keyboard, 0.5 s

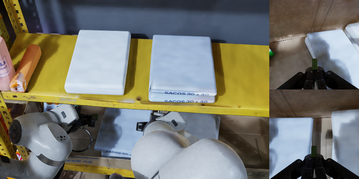R 55 982 720, -2 71 70, 99 10 -7, 0. L -157 989 762, 53 60 60, 84 -28 -46, 0. Camera 1078, -1 74 67, 100 1 0

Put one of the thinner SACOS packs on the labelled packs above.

R> a4 f32 w1 L> d6 f32 w1 e1 x1
